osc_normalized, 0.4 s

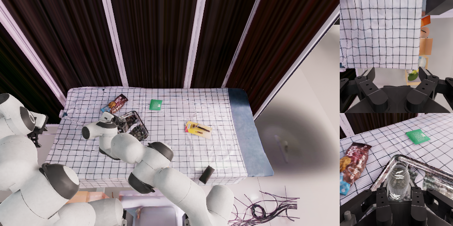R 602 250 76, 63 -37 -68, -50 -87 0, 36. L 367 587 294, -1 1 -100, -100 0 1, 85. Camera -90 -43 1237, 55 -3 -84, -1 -100 3

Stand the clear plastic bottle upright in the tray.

[0.002, -0.003, 0.002, 0.000, 0.000, 0.000, 1.00, 0.000, 0.000, 0.000, 0.000, 0.000, 0.000, -1.00]
